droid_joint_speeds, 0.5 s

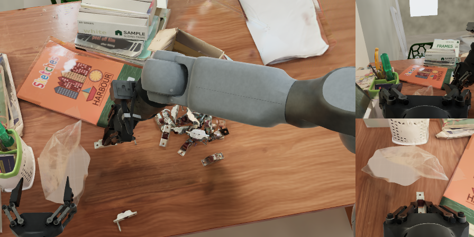R joints 18 73 -79 66 53 -24 -39, 531 112 17, -1 50 -86, 100 2 0, 15. L joints 98 -73 -35 -129 -11 17 1, 416 226 146, 95 -12 -27, -14 -99 -4, 89. Camera 117 11 1006, 41 -7 -91, -17 -98 0

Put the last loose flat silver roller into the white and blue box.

[0.29, -0.08, -0.10, -0.04, -0.24, 0.21, -0.34, 1.00, 0.00, 0.00, 0.00, 0.00, 0.00, 0.00, 0.00, 0.00]
